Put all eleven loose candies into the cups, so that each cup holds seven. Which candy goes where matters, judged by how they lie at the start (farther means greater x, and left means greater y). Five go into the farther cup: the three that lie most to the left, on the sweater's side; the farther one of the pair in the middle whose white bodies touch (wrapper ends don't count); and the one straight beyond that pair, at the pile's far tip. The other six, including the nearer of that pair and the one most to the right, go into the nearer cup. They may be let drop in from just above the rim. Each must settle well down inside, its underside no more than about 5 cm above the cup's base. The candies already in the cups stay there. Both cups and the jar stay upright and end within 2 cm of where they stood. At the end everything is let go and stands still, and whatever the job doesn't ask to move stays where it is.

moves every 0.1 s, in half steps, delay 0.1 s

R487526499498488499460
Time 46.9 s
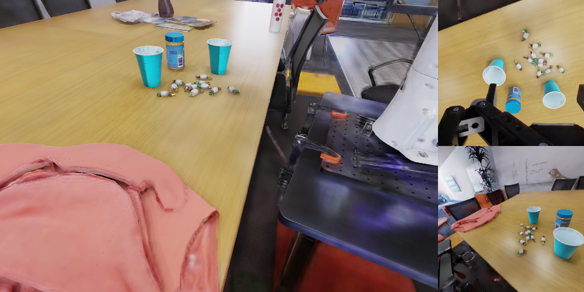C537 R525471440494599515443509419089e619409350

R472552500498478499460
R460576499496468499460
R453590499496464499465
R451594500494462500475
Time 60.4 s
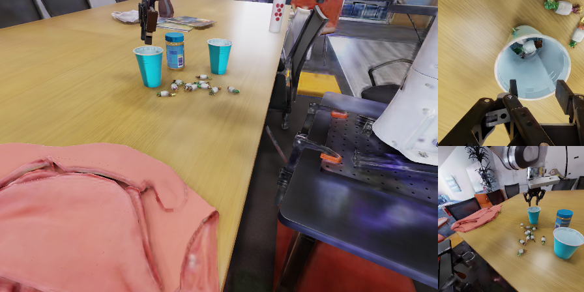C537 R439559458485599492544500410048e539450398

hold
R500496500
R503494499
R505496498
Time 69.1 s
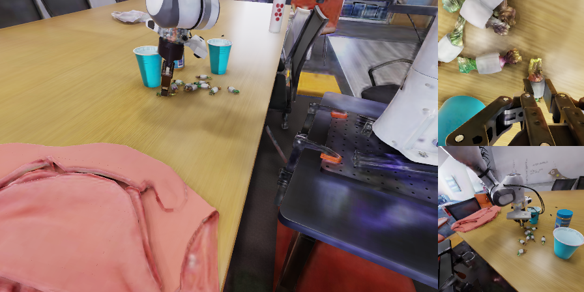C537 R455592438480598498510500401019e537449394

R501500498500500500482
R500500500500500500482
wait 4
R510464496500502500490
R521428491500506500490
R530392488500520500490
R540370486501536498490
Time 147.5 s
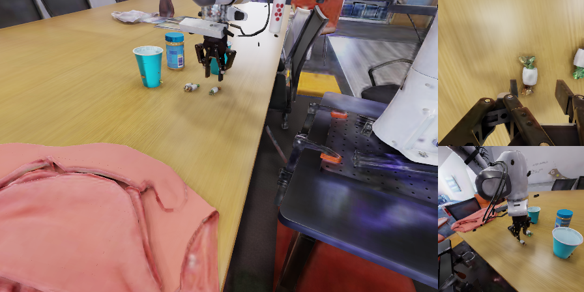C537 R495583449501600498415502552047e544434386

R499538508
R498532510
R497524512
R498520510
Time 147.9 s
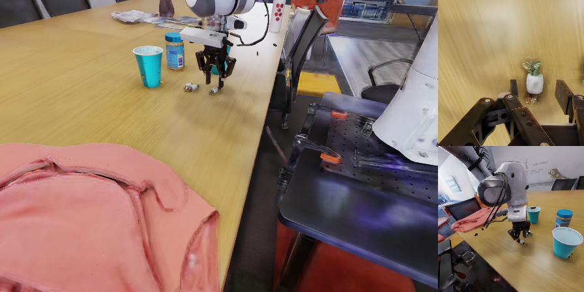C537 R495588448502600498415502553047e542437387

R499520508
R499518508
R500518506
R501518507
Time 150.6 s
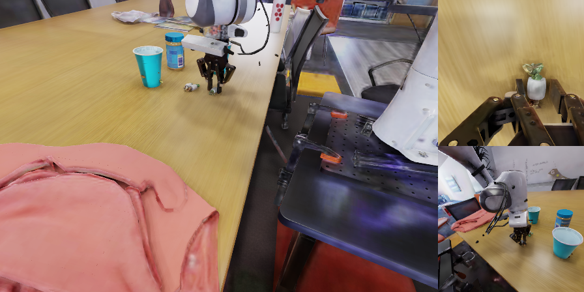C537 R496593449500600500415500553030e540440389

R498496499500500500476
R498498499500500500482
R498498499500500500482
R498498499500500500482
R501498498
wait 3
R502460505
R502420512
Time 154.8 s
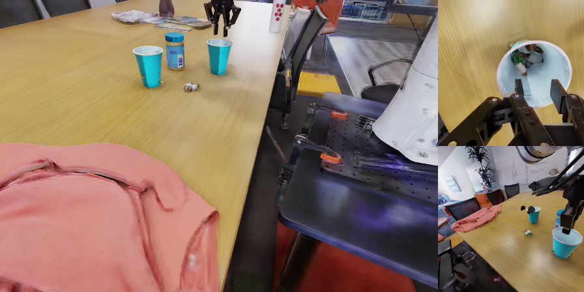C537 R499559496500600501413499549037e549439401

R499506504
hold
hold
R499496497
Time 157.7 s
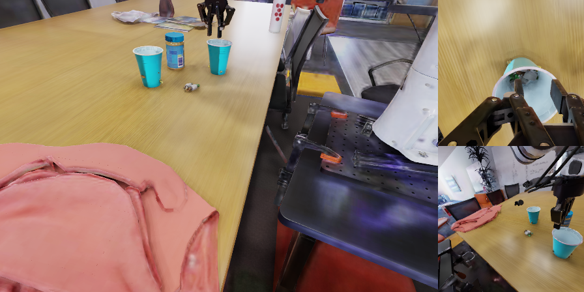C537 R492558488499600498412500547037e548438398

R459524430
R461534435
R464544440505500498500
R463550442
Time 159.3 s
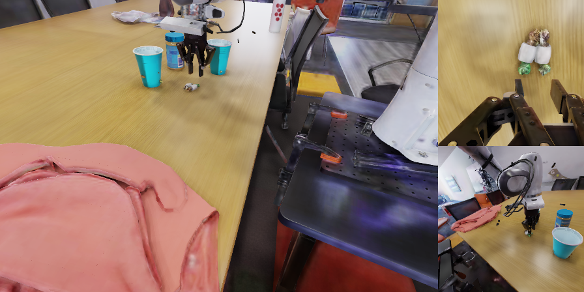C537 R479584460501600499410502544037e538445391

R479538515
R481538516
R481536516
R481534516
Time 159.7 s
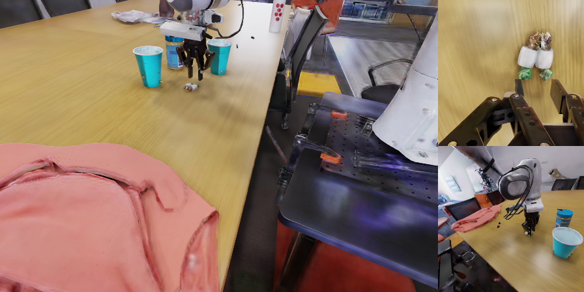C537 R479587460502600499410502544037e537447391

R483532517
R483530517
R483526517
R483522517
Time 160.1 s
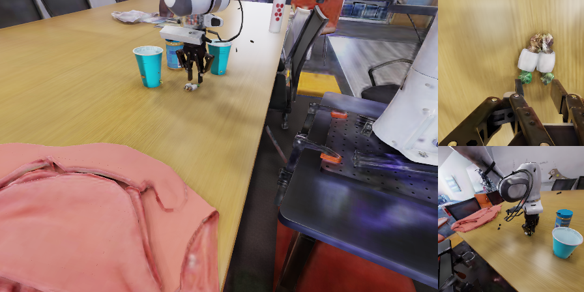C537 R478590460502600499410502544037e536449392

R483518517
R483516517
R485514516
R491512512
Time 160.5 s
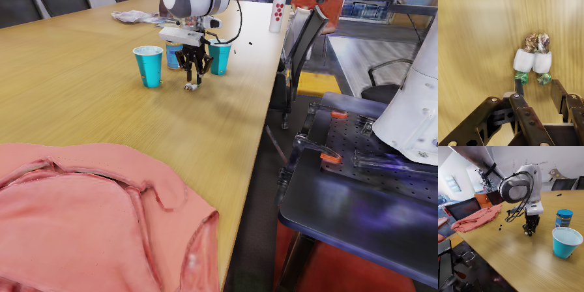C537 R477591461501600500411501545037e535450392

R495508507
hold
hold
R501496498
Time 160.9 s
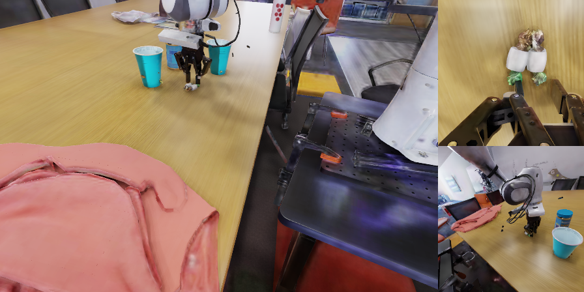C537 R476593462501600501411500546037e535452393

R501494496
R503496497
R503496497
R503496497
R503496497
R503496497
R503496497
R503496497
R503496497
R503496497
R503496497
R503496497
R503498497
R503498497
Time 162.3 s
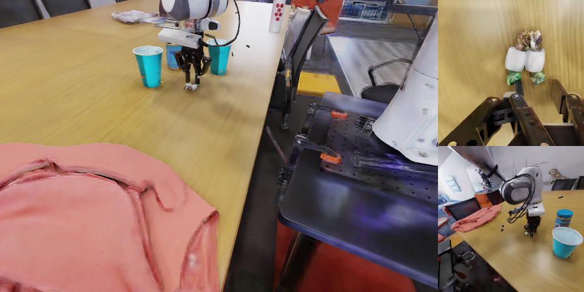C537 R476592462500600501411500546037e535452393

hold
hold
hold
hold
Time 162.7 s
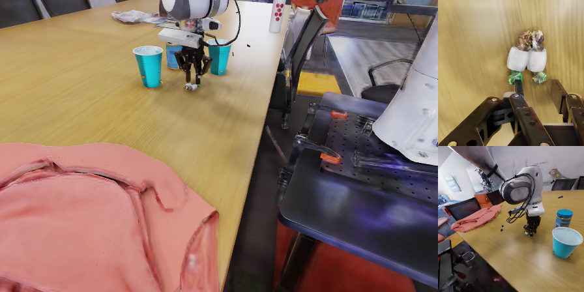C537 R476592462500600500411500546037e535451393

hold
R497504497
R494506493
R491506484
R488504480
R488504480
R488502482
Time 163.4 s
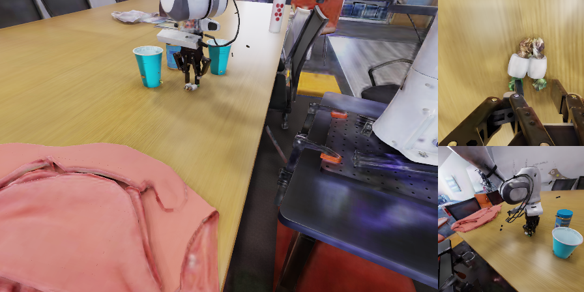C537 R475592460501600500411501545037e534451392

R490502483
R491502486
R491500484
R491500486
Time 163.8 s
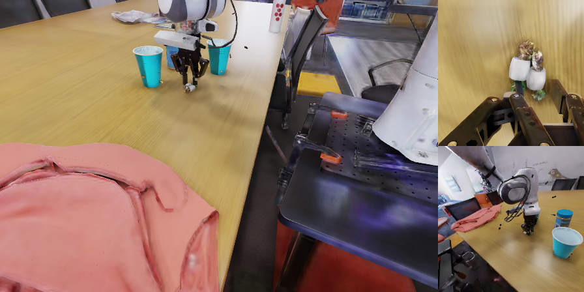C537 R474592457501600500411501545037e534451391

R493500491
R495500496
hold
hold
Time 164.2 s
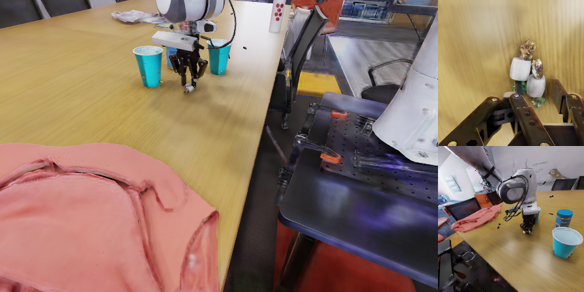C537 R473592455501600500411501545037e534451390

hold
hold
hold
hold
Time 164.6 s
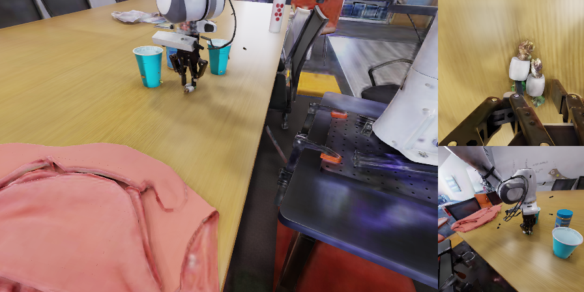C537 R473592456501600500411501546037e534451390

hold
R498500499499500502464
R500500500499500502464
R500500500498500499466
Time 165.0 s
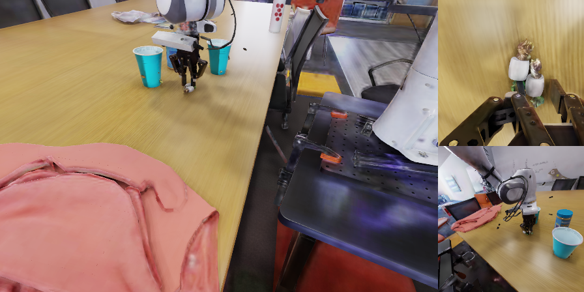C537 R473592456500600501411500546029e534451390

R500500500498500499477
R500500500498500499482
R500500500498500499482
R500500500498500499482
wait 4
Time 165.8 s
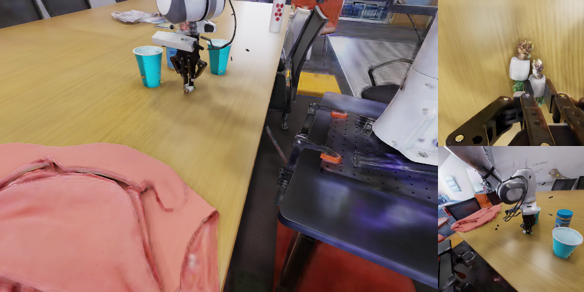C537 R473593456501600500411500546019e534451390

R506460502
R511420500
R513382501500502500490
R520358499500504500490
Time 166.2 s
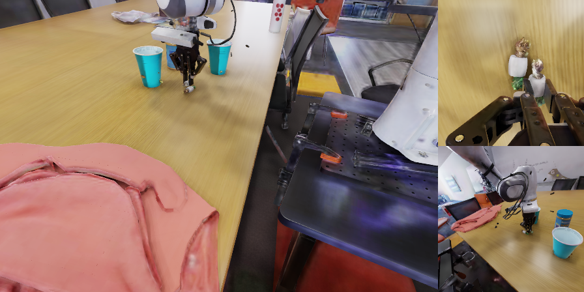C537 R472588456500600499412500547019e535448390

R515352495503504497490
R507354492504506495490
R486378492504506495490
R467402496504506495490
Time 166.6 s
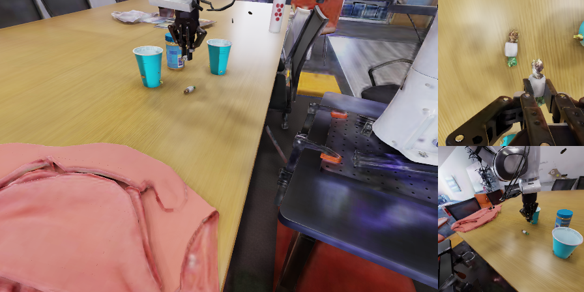C537 R471566457498600498413499549019e542437386

R447438503505506493490
R430464513507504494490
R416490520507504492490
R407510528509504493490
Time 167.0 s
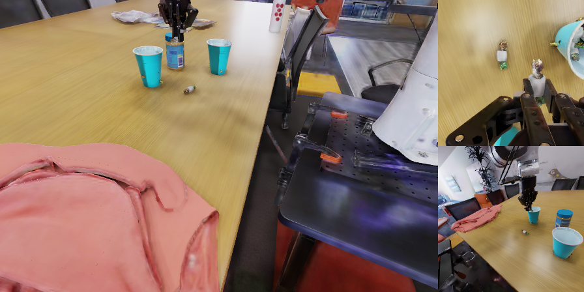C537 R464553455497600496414499552019e544434384

R406528529509504493490
R411538529509504493490
R421540525507502492490
R442534522507502494490
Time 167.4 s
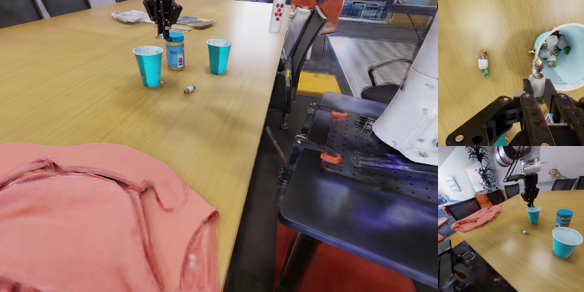C537 R453553456498600497416500554019e538441386

R451530521506502496490
R458526520506502496490
R460524519
R462524515
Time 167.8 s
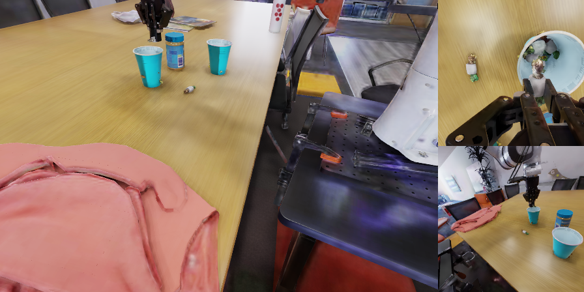C537 R447556458499600498416500555019e535447387

R464524514
R467526513
R468526511
R468524511
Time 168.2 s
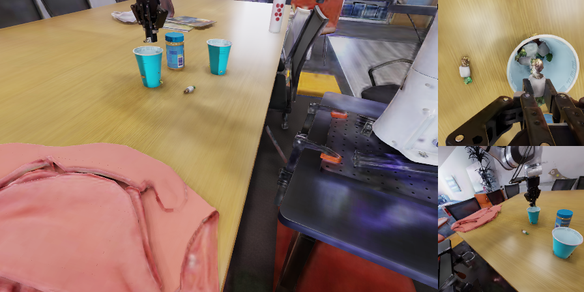C537 R444557458499600498416501555019e533451388

R475522509503502497529
R480520507503502497529
R484518507505500498529
R487518506504500500527
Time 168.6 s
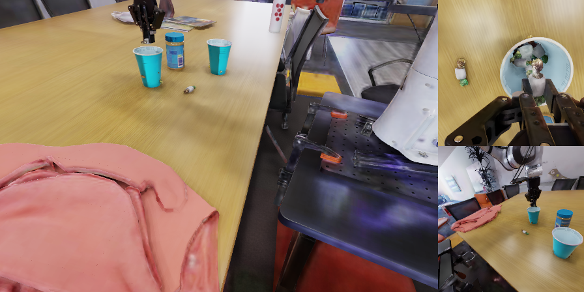C537 R442557459500600498417501555025e532454389

R490518504504500500517
R490516504503500499508
R491512505
R495506507
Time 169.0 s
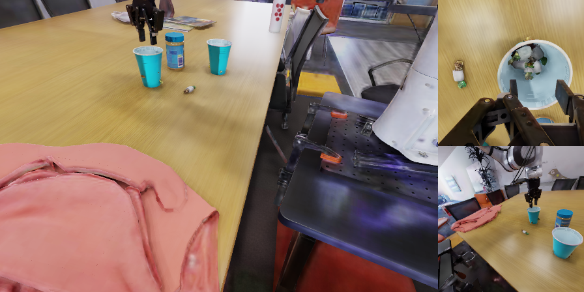C537 R440559459500600499417501556048e531455389

R498502506
R501498503
R502496501
R503496499
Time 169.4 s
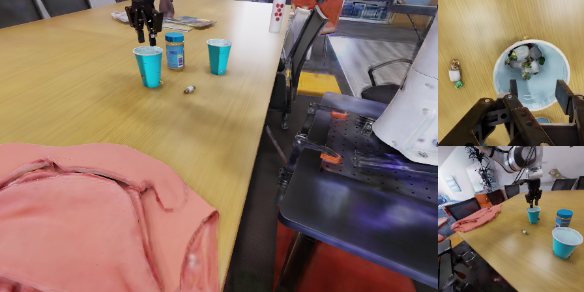C537 R440560460500600500417500555048e531457390

R503498497
R503498497
R503498497
R503498497
R503498497
R503498497
R503498497
R503498497
R503498497
R503498497
R503498497
R503498497
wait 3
